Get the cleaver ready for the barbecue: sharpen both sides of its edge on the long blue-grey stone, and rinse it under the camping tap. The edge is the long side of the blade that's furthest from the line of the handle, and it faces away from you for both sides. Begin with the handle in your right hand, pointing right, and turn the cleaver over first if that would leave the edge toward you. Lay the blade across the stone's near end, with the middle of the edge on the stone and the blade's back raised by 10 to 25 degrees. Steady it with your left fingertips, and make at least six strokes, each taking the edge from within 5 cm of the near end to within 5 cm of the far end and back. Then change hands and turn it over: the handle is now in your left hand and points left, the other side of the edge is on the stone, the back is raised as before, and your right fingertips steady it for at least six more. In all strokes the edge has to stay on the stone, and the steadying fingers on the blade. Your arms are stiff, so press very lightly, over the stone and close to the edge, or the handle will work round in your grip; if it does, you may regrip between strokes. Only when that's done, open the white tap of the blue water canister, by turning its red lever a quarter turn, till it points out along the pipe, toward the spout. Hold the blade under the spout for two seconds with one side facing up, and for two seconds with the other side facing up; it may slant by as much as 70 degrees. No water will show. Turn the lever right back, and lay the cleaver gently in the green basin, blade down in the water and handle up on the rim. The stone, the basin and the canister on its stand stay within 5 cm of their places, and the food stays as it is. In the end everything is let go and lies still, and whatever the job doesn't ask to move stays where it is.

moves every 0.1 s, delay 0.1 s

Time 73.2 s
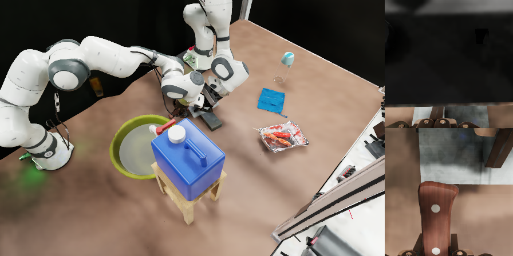C556 R480742440469593521550535421028e396625402 L506739442434574488449467580000e525594516

R476494521 L487502523
R477493520 L488502522
R480493516 L491502517
R482494514 L492501515
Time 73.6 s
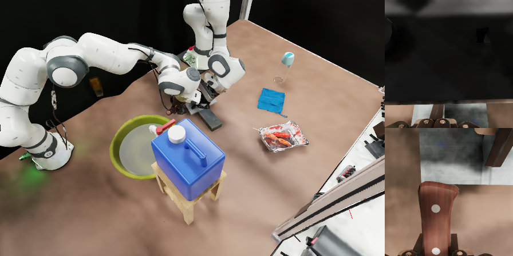C556 R476742445469593520551534421028e394623404 L503739448434574488449467580000e524592519

R483494512 L493501513
R484495511 L493501512
R484495510 L493501511
R484495511 L494501510
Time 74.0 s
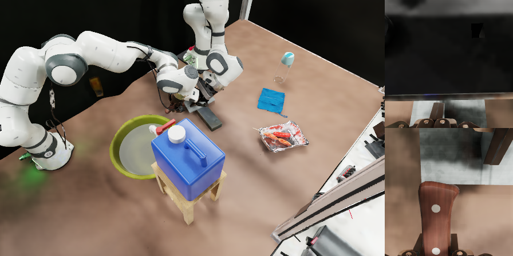C556 R474742448469593520551534421028e393622405 L501739451434574488449467580000e524591521

R484495511 L494501510
R484495511 L494500510
R486495509 L495500508
R487495507 L496500505
